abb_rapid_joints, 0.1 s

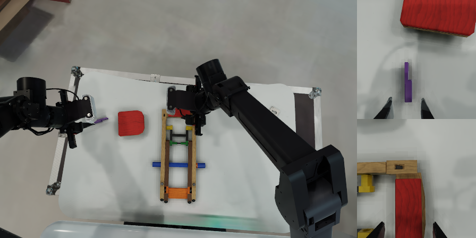R joints 27 136 101 -38 -25 -61, 417 -4 42, -1 49 -87, 100 4 1, 44. L joints 10 114 64 -31 29 79, 366 284 44, 16 -47 -87, -94 -33 0, 24. Camera 226 3 759, 22 1 -98, 7 -100 0
T_ROB_R: MoveAbsJ [27.3,136.3,101.5,-38.1,-24.7,-61.4], vmax, fine, tool0;
T_ROB_R: g_MoveTo 43.6;
T_ROB_L: MoveAbsJ [10.1,114.3,63.9,-31.4,28.9,79.3], vmax, fine, tool0;
T_ROB_L: g_MoveTo 24.2;

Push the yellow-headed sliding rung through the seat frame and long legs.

T_ROB_R: g_MoveTo 44.2;
T_ROB_L: MoveAbsJ [9.4,115.9,63.2,-28.7,28.7,78.5], vmax, fine, tool0;
T_ROB_L: g_MoveTo 23.1;
